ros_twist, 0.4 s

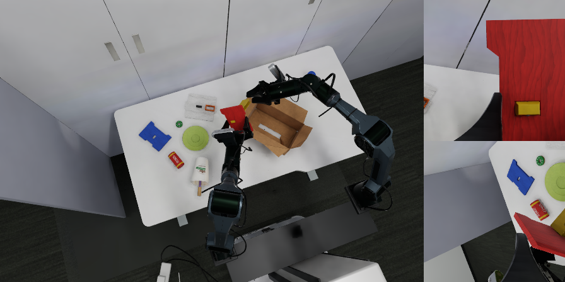R 458 19 381, 29 77 -56, -31 -48 -82, 40. L 411 92 291, 86 -44 -25, -28 -82 49, 77. Camera 48 321 1455, 26 -9 -96, -32 -95 0

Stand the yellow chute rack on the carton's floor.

right_twist: {linear: {x: 0.008, y: -0.017, z: -0.113}, angular: {x: 0.16, y: 0.26, z: -0.31}}
right_gripper: {position: 0.039}
left_twist: {linear: {x: 0.000, y: 0.001, z: 0.001}, angular: {x: 0.00, y: 0.00, z: 0.00}}
left_gripper: {position: 0.036}
